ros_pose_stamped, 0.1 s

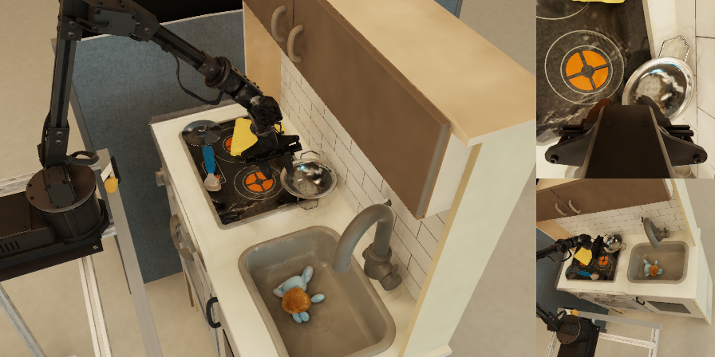R 345 1 129, 27 -7 -96, 93 -22 28, 30. Camera 92 -622 775, 25 66 -71, 93 -36 0
pose: {position: {x: 0.3451, y: 0.0006, z: 0.1295}, orientation: {x: 0.777, y: 0.614, z: 0.084, w: 0.112}}
gripper: {position: 0.0298}

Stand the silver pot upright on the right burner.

pose: {position: {x: 0.3465, y: -0.0010, z: 0.1294}, orientation: {x: 0.778, y: 0.613, z: 0.084, w: 0.112}}
gripper: {position: 0.0307}
